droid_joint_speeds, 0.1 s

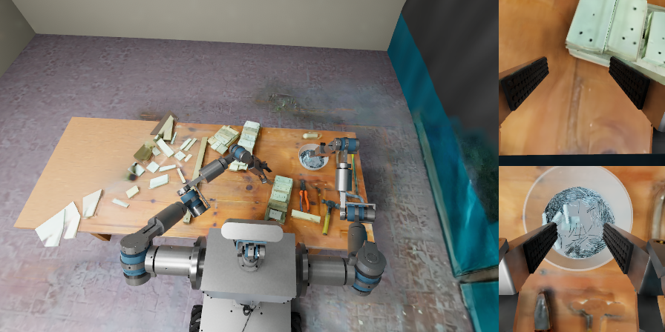R joints 156 -77 -101 -54 18 94 -1, 693 -354 101, 41 1 -91, 4 -100 0, 56. L joints -140 -108 140 -43 -50 64 42, 568 -95 39, 5 -55 -83, -99 -10 1, 73. Camera -159 -1 1385, 51 2 -86, 6 -100 1

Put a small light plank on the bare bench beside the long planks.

[0.00, 0.00, 0.00, 0.00, 0.00, 0.00, 0.00, 0.39, -0.04, -0.06, -0.02, 0.15, -0.02, -0.07, 0.08, 0.21]
